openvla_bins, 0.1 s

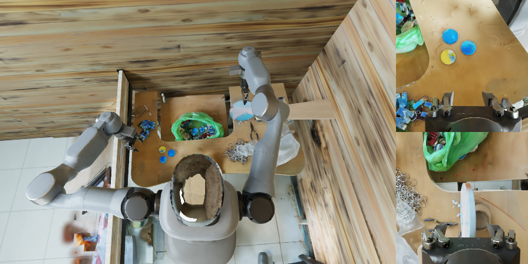R 274 -195 1239, 12 56 82, 0 -83 56, 74. L -335 85 1200, 21 44 87, -31 88 -37, 54. Camera 1258, -2 -39 -92

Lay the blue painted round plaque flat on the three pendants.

129 133 134 126 128 129 184 128 128 128 128 128 128 136
